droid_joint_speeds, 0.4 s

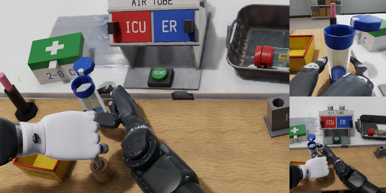R joints -40 5 44 34 14 12 -17, 491 170 36, 12 96 -25, 99 -13 0, 41, tips 8 88 167, 8 148 177, -5 102 119, -25 104 120, -43 106 119. L joints -54 51 -73 -33 65 -1 -36, 364 113 68, 47 11 -87, 22 -97 0, 13, tips -17 91 164, -17 133 174, -2 100 118, 18 103 120, 36 106 119. Camera 18 -210 693, 58 31 -76, 22 -95 -22

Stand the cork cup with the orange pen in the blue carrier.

[0.00, 0.00, 0.00, 0.00, 0.00, 0.00, 0.00, 1.00, 0.000, 0.000, 0.000, 0.000, 0.000, 0.000, 0.000, 0.000, 0.000, 0.000, 0.000, 0.000, 0.000, 0.000, 0.000, -0.50, 0.19, 0.24, 0.11, -0.73, -0.16, -0.14, 1.00, 0.000, 0.000, 0.000, 0.000, 0.000, 0.000, 0.000, 0.000, 0.000, 0.000, 0.000, 0.000, 0.000, 0.000, 0.000]
